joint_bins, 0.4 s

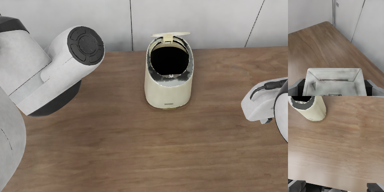R joints 1 -42 0 -147 0 105 44, 331 -249 308, 1 0 -100, 3 -100 0, 78. L joints 0 4 -8 -129 54 142 -52, 581 212 175, 40 43 -81, 74 -68 0, 59. Camera 112 54 838, 49 -8 -87, -17 -99 0

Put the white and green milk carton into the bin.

128 128 128 128 128 128 128 255 117 111 119 124 149 161 154 189
